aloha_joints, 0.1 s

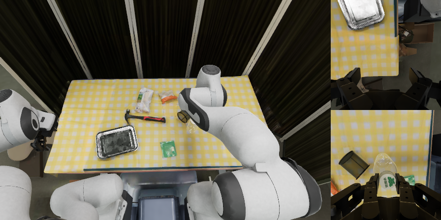R joints 4 -21 2 -146 1 125 52, 410 -204 265, 0 0 -100, -100 3 0, 29. L joints 16 -46 26 -154 20 110 73, 230 483 313, 0 2 -100, -100 1 0, 85. Camera -105 -28 1111, 54 -1 -84, 2 -100 2
[0.280, -0.802, 0.447, -2.679, 0.349, 1.913, 1.268, 1.00, 0.073, -0.371, 0.043, -2.548, 0.019, 2.175, 0.909, 0.34]

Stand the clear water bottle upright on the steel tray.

[0.280, -0.802, 0.447, -2.679, 0.349, 1.913, 1.268, 1.00, 0.104, -0.373, 0.093, -2.540, 0.038, 2.167, 0.981, 0.00]
